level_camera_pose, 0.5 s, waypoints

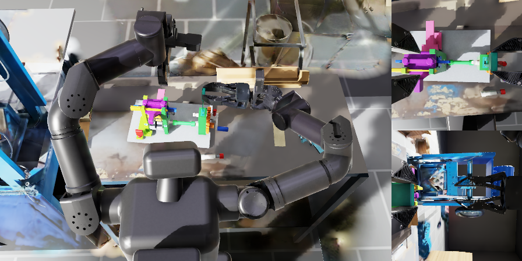R 33 997 771, -100 0 9, 9 0 100, 35. L -112 928 778, -1 100 -1, -9 -1 -100, 33. Camera 1276, 0 85 52, 100 0 0
R508749443400500509509500600035 L472732444499600499491499400033

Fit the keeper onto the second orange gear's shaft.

R508753443400500509509500600021 L472732444499600499491499400034
